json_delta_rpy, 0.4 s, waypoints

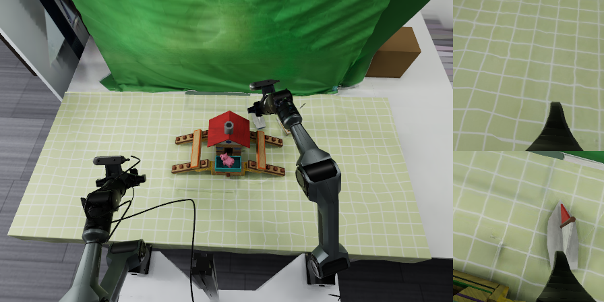R 539 -108 127, 46 14 -88, 31 -95 1, 36. L 238 338 159, 66 10 -74, 16 -99 1, 44. Camera -83 -6 977, 45 3 -89, 5 -100 0

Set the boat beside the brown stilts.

{"right": {"position": {"x": 25.4, "y": 4.5, "z": -19.0}, "rotation": {"roll": 0.5, "pitch": -1.3, "yaw": -0.5}, "grip": 0.35}, "left": {"position": {"x": 0.0, "y": 0.0, "z": -0.1}, "rotation": {"roll": -0.1, "pitch": 0.0, "yaw": 0.0}}}
